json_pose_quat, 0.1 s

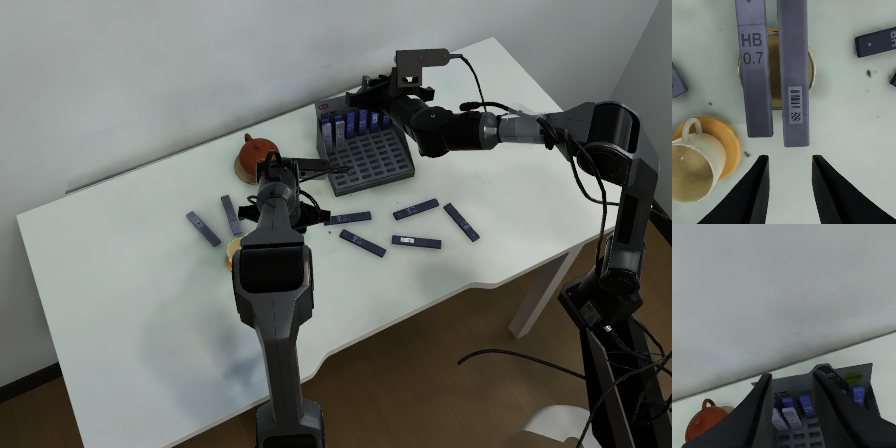R 480 -91 270, 93 -6 -37, -15 -96 -22, 26. L 368 149 91, 16 -7 -99, -50 -87 -2, 25. Camera -250 365 1123, 48 -25 -84, -46 -89 0
{"right": {"position": [0.480, -0.091, 0.270], "rotation": [0.049, -0.817, 0.128, -0.560], "gripper": 0.026}, "left": {"position": [0.368, 0.149, 0.091], "rotation": [0.013, 0.962, -0.258, 0.084], "gripper": 0.025}}

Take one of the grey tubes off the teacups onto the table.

{"right": {"position": [0.474, -0.090, 0.294], "rotation": [0.059, -0.803, 0.131, -0.578], "gripper": 0.025}, "left": {"position": [0.365, 0.142, 0.083], "rotation": [0.021, 0.964, -0.252, 0.086]}}
